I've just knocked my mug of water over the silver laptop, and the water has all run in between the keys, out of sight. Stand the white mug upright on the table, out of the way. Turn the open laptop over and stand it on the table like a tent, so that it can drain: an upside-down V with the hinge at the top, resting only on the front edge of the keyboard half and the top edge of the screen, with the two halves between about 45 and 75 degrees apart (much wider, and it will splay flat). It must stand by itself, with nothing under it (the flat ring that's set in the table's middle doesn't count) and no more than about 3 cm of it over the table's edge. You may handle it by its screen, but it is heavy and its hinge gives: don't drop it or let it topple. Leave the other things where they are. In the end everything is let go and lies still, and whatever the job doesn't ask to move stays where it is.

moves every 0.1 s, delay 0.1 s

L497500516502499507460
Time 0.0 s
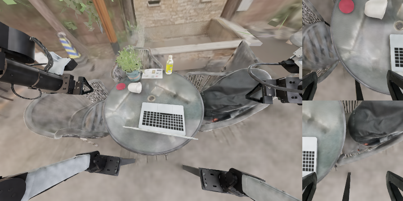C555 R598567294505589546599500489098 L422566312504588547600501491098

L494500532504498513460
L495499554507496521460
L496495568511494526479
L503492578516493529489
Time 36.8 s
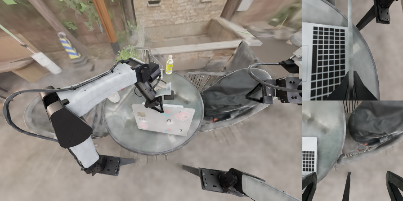C555 R598567294505589546599500489098 L512597299550577460485463408004

L500460506492497492497
L499463502494496492497
L499465499495496491497
L500465500495496491497
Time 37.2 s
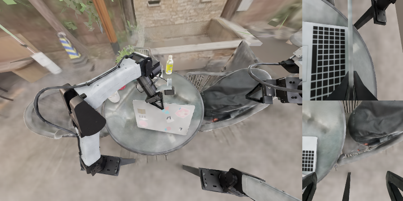C555 R598567294505589546599500489098 L513596302548576456484458410004

L500465500495496491497
L500465499495496491497
L500468498496496491497
L502474497496496492497
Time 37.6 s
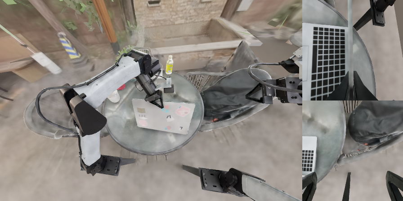C555 R598567294505589546599500489098 L512592303550575456485458411004

L503480495496498493497
L503482493496499494497
L503483492497499494497
L503485491497500494497
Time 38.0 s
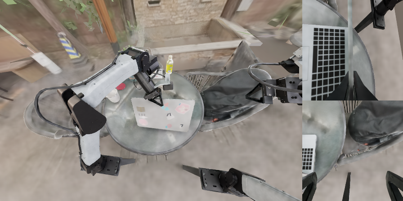C555 R598567294505589546599500489098 L512591304552574458487458410004

L503486490497501494497
L503487490497501495497
L503487490497501495497
L503489490497501495497
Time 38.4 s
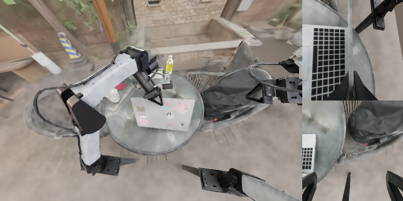C555 R598567294505589546599500489098 L512590305553574458487459410004

L503491490496501496497
L504494491496501496497
L505498491495501497497
L505499492495501497497
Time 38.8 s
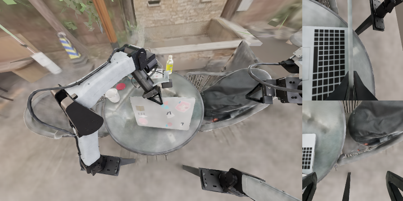C555 R598567294505589546599500489098 L511588304554574460487460409004

L505499492494501497497
L505499493494501497497
L505499493494501497497
L505498494494501497497
L505498494495501497497
L504498494495501497497
L504498494495501497497
L504498494495500498497
L504498494495500498497
L504498494495500497497
L504498495495500497497
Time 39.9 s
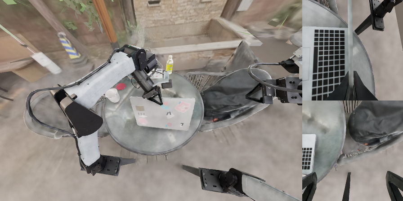C555 R598567294505589546599500489098 L511588304554574459486460409004

L504497495495500497497
L503496496495500498497
L503496497495499498497
L503496496495499498497
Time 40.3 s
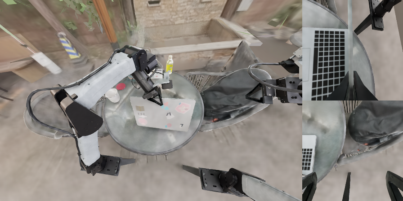C555 R598567294505589546599500489098 L511589304554573459485460409004

L503496496495499498497
L503496496495499498497
L506493497495495497497
L509490498495491496497
L513487498496487496497
L515485499496483495497
L519481501497479495497
L521478503498476495497
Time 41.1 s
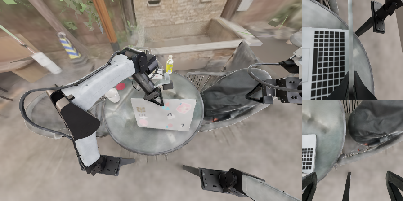C555 R598567294505589546599500489098 L513589303557573462492458409004

L523477507499475495497
L523478510502475496497
L522478514504476496497
L522479518507476496497
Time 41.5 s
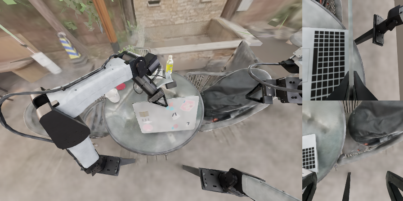C555 R598567294505589546599500489098 L518587301563570467508452413004

L521480522509475497497
L521480525511474497497
L521480530512473497497
L520480534514472497497
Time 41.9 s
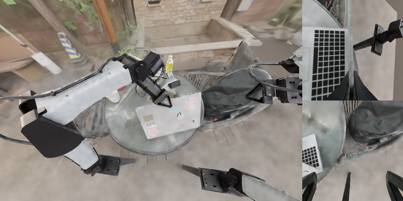C555 R598567294505589546599500489098 L522586299566570473520449416004

L520480539515470497497
L519480543516469497497
L518480547516467498497
L517479551516465497497
